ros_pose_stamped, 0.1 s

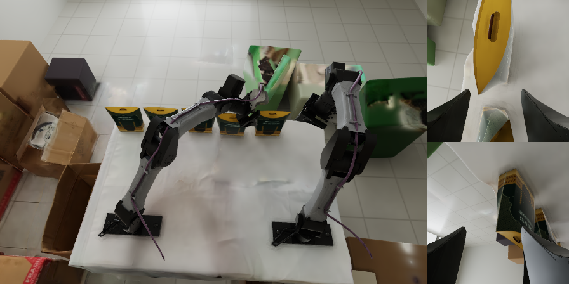R 417 -319 173, 14 8 -99, -85 52 -8, 64. L 424 -135 126, 16 -82 -55, -99 -15 -7, 59. Camera -197 -6 959, 51 3 -86, 5 -100 -1
right_pose: {position: {x: 0.4165, y: -0.3193, z: 0.1727}, orientation: {x: -0.488, y: 0.869, z: 0.000, w: 0.083}}
right_gripper: {position: 0.0639}
left_pose: {position: {x: 0.4241, y: -0.1353, z: 0.1257}, orientation: {x: 0.657, y: -0.585, z: 0.380, w: 0.286}}
left_gripper: {position: 0.0591}

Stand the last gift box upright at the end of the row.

right_pose: {position: {x: 0.4165, y: -0.3193, z: 0.1727}, orientation: {x: -0.488, y: 0.869, z: 0.000, w: 0.084}}
right_gripper: {position: 0.0643}
left_pose: {position: {x: 0.4315, y: -0.0995, z: 0.1792}, orientation: {x: 0.655, y: -0.581, z: 0.392, w: 0.284}}
left_gripper: {position: 0.0599}
